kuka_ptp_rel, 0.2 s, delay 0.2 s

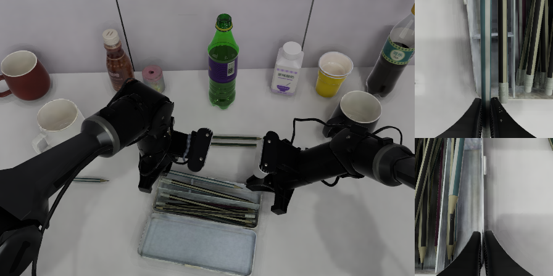R joints 14 110 -60 60 41 -111, 342 -80 33, 12 65 -75, 98 -19 0, 2. L joints -32 114 -91 5 66 69, 363 94 59, 9 0 -100, -96 25 -9, 6. Camera 5 1 713, 55 1 -84, 0 -100 -1

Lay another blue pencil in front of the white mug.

R: GRIP(0.5)
L: PTP_REL {A1 -0.06, A2 0.02, A3 0.02, A4 0.05, A5 -0.06, A6 -0.12}
L: GRIP(0.6)
